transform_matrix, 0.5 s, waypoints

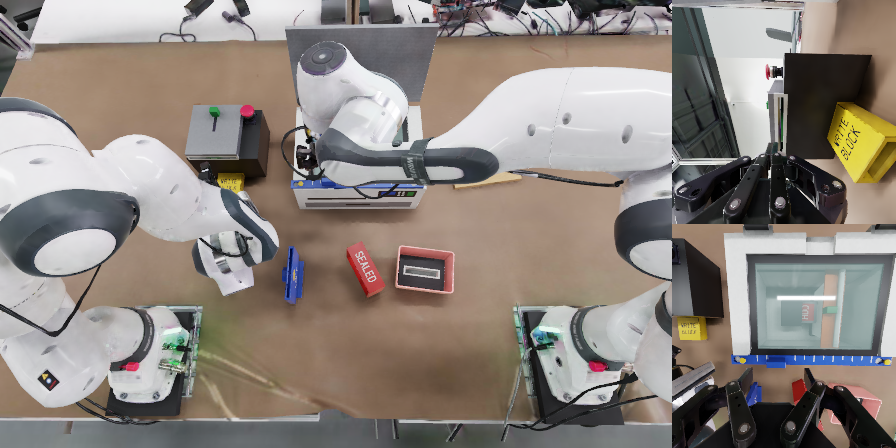R 364 62 203, -2 0 -100, 0 -100 0, 79. L 426 402 127, 94 33 1, 1 0 -100, 1. Camera -14 35 938, 32 2 -95, 0 -100 -2
right matrix: 1.000 -0.004 -0.023 0.364 -0.004 -1.000 0.005 0.062 -0.023 -0.005 -1.000 0.203; gripper: 0.079
left matrix: 0.334 0.009 0.943 0.426 -0.943 -0.003 0.334 0.402 0.005 -1.000 0.007 0.127; gripper: 0.001

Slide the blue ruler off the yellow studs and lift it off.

right matrix: 1.000 -0.008 -0.014 0.362 -0.008 -1.000 -0.003 0.057 -0.014 0.003 -1.000 0.205
left matrix: 0.334 0.009 0.942 0.426 -0.943 -0.003 0.334 0.402 0.006 -1.000 0.007 0.127; gripper: 0.000
